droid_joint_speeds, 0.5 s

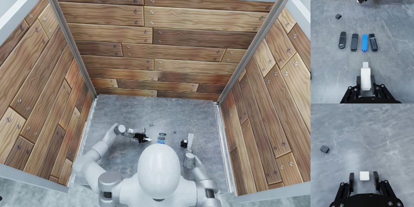R joints -11 31 -26 -108 47 24 -40, 427 -224 27, 77 -6 -64, -8 -100 0, 38. L joints -42 42 67 -70 -27 -1 -55, 424 99 45, 4 -77 -64, -100 -5 -1, 19. Camera -88 34 1356, 55 1 -84, 5 -100 3

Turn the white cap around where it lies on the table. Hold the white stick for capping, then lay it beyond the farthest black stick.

[0.05, -0.04, -0.01, 0.07, -0.01, 0.00, -0.01, 0.47, 0.00, 0.00, 0.00, 0.00, 0.00, 0.00, 0.00, 1.00]
